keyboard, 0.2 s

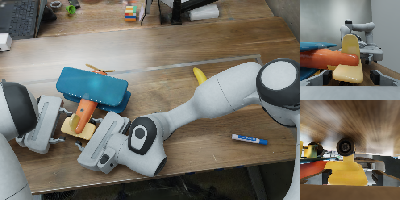R -215 810 424, -87 12 47, -46 10 -88, 77. L -289 813 448, 99 12 -13, -14 11 -98, 78. Camera 882, 0 82 57, 100 0 0

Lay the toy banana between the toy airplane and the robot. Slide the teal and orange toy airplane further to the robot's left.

-
